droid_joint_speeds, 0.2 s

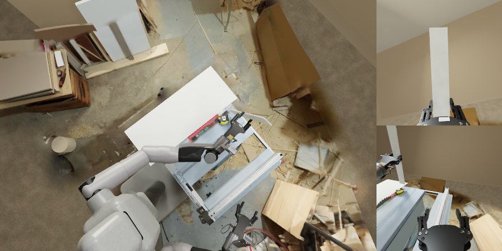R joints -3 10 34 -125 -1 47 50, 469 -327 213, 93 25 -25, 26 -97 0, 70. L joints -57 -3 56 -49 -22 3 50, 734 36 295, 96 14 24, 20 -95 -25, 46. Camera 410 89 1201, 9 10 -99, 78 -63 0

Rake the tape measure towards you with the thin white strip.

[0.00, 0.00, 0.00, 0.00, 0.00, 0.00, 0.00, 0.00, -0.09, 0.01, 0.18, 0.06, -0.21, -0.06, 0.09, 1.00]
